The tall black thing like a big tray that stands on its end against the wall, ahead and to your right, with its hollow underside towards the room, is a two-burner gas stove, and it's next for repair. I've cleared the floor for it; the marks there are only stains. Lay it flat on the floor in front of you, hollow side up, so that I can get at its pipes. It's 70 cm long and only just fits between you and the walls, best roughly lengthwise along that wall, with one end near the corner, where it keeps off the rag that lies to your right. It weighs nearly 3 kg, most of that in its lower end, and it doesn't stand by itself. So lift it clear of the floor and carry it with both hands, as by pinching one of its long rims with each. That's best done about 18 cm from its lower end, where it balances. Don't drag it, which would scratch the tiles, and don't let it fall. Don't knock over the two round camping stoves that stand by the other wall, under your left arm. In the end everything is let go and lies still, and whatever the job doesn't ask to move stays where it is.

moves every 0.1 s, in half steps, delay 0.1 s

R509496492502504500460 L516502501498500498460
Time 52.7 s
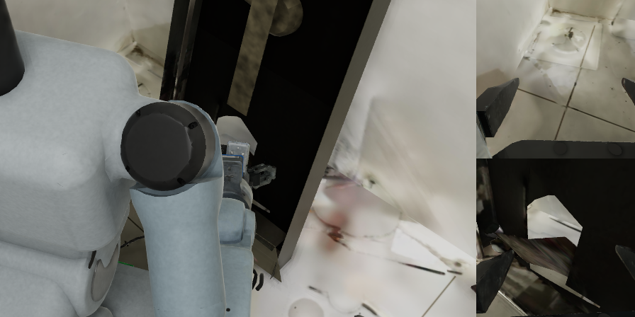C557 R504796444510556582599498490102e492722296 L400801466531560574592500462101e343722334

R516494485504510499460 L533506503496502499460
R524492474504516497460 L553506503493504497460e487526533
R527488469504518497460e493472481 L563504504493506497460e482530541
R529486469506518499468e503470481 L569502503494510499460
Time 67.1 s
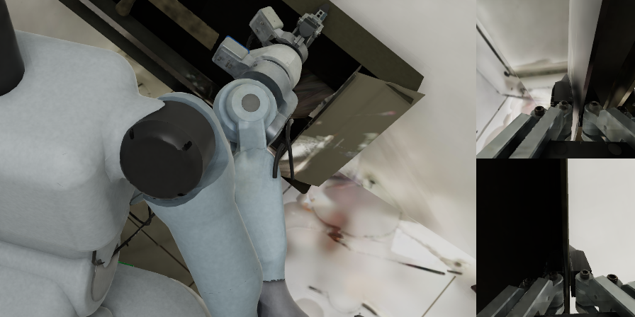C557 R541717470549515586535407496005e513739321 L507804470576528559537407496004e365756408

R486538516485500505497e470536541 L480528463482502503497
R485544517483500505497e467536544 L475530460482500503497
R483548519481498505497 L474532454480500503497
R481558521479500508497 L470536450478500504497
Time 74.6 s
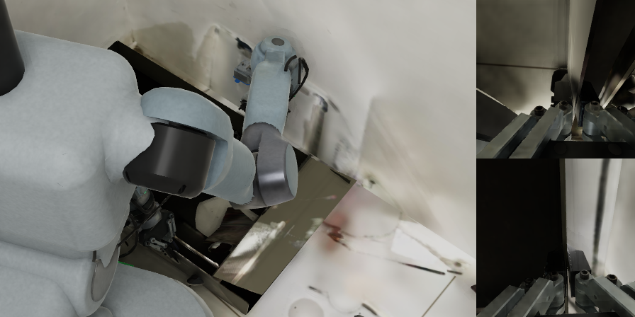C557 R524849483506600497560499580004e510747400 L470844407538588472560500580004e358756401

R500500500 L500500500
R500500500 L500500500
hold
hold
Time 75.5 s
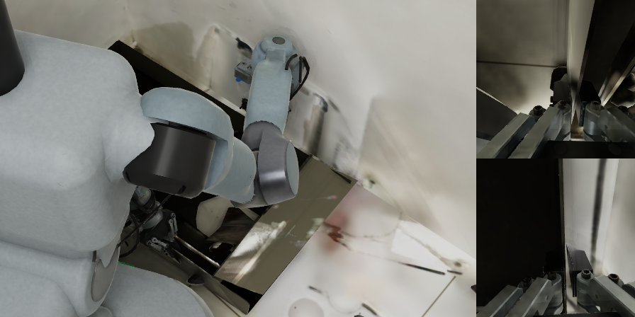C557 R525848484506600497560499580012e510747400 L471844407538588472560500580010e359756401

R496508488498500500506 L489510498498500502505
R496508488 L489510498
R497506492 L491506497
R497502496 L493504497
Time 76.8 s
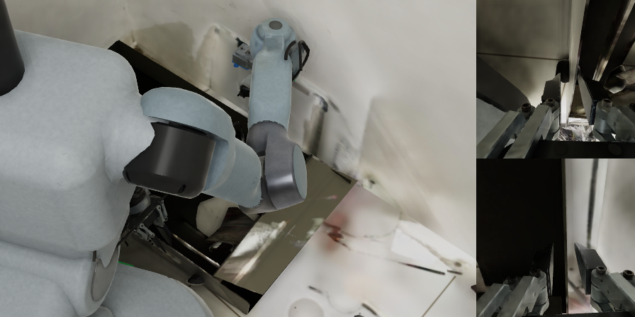C557 R523835483506600496560500580024e514747398 L464833410537588471560501580019e352753403

R499452508 L491456518
R511480506 L502480510
L502496502
hold
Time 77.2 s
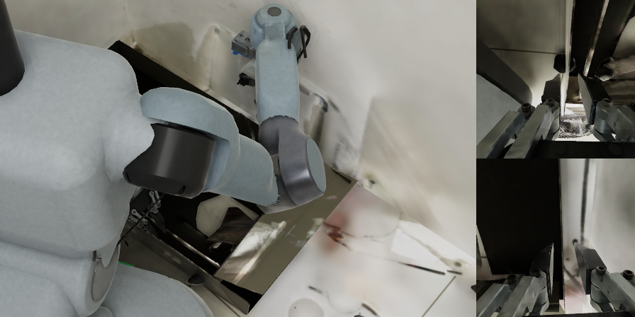C557 R523827484506600496559499580024e520744397 L462826413538588471560500580019e348752405

hold
hold
hold
hold
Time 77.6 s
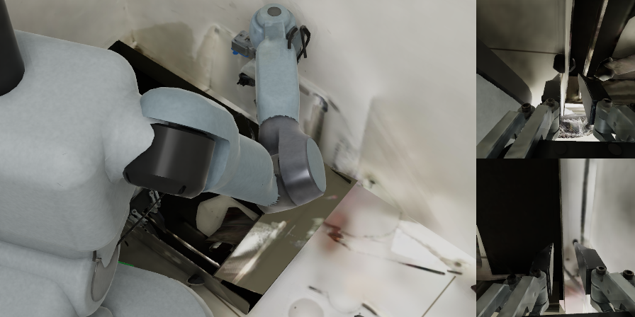C557 R523827484506600497559499580024e520744397 L462826413538588471560500580019e348752405

hold
hold
hold
hold
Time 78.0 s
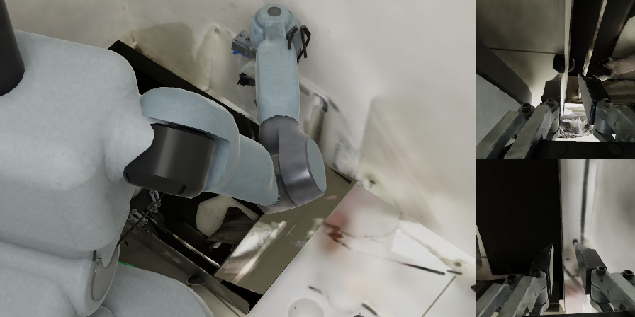C557 R523827484506600497559499580024e521744397 L462825413538588471560500580019e348752405

hold
hold
hold
hold
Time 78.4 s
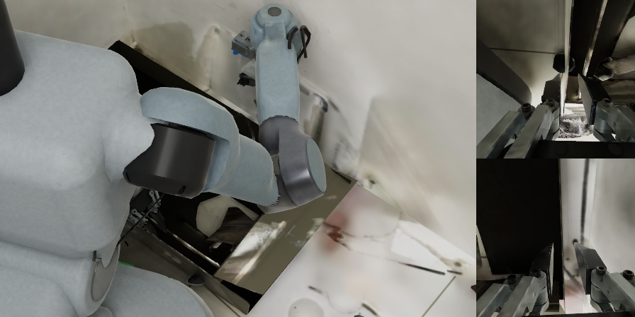C557 R523827484506600497559499580024e521744397 L462825413538588471560500580019e348752405

done
